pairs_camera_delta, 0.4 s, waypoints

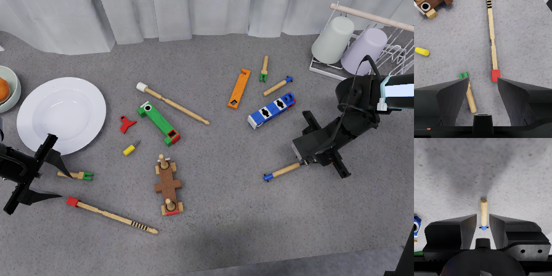R 231 50 753, -45 52 73, 39 85 -37, 19. L -318 104 686, 45 45 77, -39 88 -28, 43. Camera 756, 1 -38 -92

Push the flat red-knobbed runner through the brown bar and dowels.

R: position x=-2 y=+0 z=-5 rotation rx=-0.6 ry=-1.1 rz=+0.4 grip=-1 | L: position x=-12 y=+15 z=+9 rotation rx=-2.8 ry=-1.6 rz=-2.2 grip=-1
